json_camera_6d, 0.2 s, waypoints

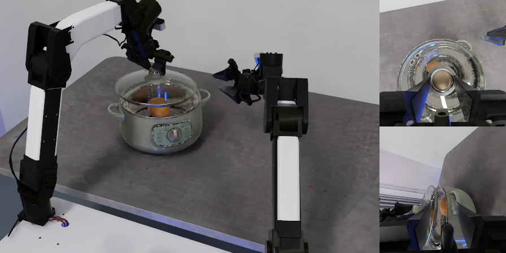R 85 -130 1432, -75 -11 65, 40 70 59, 45. L -96 -159 1390, 28 53 80, 81 31 -49, 46. Camera 847, 0 -84 -55
{"right": {"position": [0.085, -0.130, 1.432], "rotation": [0.521, -0.703, 0.484, 0.403, 0.702, 0.587], "gripper": 0.045}, "left": {"position": [-0.096, -0.159, 1.390], "rotation": [0.512, -0.785, 0.349, 0.813, 0.312, -0.491], "gripper": 0.046}}

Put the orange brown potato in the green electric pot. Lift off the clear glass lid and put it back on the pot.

{"right": {"position": [0.094, -0.117, 1.441], "rotation": [0.564, -0.626, 0.539, 0.288, 0.761, 0.581], "gripper": 0.044}, "left": {"position": [-0.082, -0.154, 1.391], "rotation": [0.520, -0.800, 0.299, 0.797, 0.329, -0.507], "gripper": 0.000}}
